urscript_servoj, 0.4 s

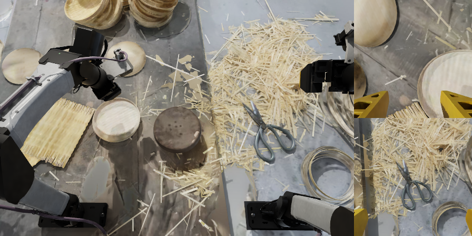R joints -12 77 99 -83 -6 -10, 279 -350 321, 49 1 -87, 1 -100 -1, 94. L joints -15 96 77 -48 -1 41, 380 213 145, 37 -8 -92, -77 -58 -26, 48. Camera -23 -14 801, 40 2 -92, 0 -100 -2
servoj([-0.2045, 1.3428, 1.7201, -1.4530, -0.1063, -0.1798]) # right
rq_move(0) # right
servoj([-0.2571, 1.6827, 1.3424, -0.8425, -0.0089, 0.7135]) # left
rq_move(124) # left

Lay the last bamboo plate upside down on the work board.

servoj([-0.2851, 1.5291, 1.2113, -0.9350, 0.0090, 0.2906]) # left
rq_move(179) # left
